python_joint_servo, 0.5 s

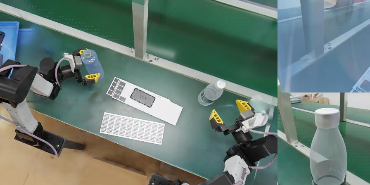R joints -37 92 38 31 -80 -21, 353 -362 186, 72 69 -6, 69 -73 -2, 93. L joints 3 113 24 83 55 3, 365 187 107, 62 -78 -6, -78 -62 2, 93. Camera 74 -122 1031, 25 9 -96, 35 -94 0
right.servo_j([-0.650, 1.608, 0.666, 0.548, -1.392, -0.364])
right.gripper.move(0.093)
left.servo_j([0.054, 1.972, 0.422, 1.456, 0.953, 0.047])
left.gripper.move(0.093)

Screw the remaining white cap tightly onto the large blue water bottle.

right.servo_j([-0.631, 1.357, 0.412, 0.664, -1.276, -0.297])
right.gripper.move(0.094)
left.servo_j([0.132, 1.796, 0.374, 1.304, 1.030, 0.080])
left.gripper.move(0.094)
